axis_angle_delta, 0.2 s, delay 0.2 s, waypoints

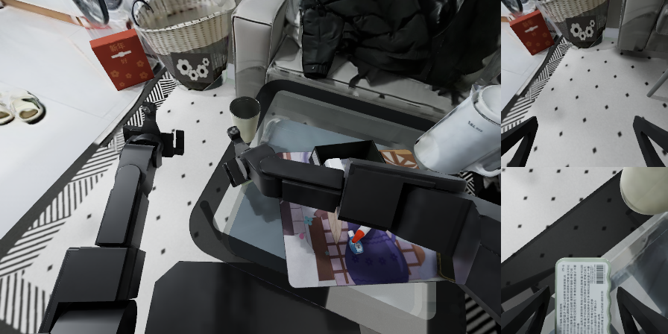R 529 42 16, 37 21 -91, 51 -86 1, 69. L 611 279 72, 83 11 -54, 3 -99 -15, 99. Base. Camera 216 23 581, 50 0 -87, 2 -100 2

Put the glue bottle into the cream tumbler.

right position: -1.0 0.6 2.0; rotation: -0.01 0.85 -0.53 0.9; gripper: 6.4
base: 0.0 0.0 0.0
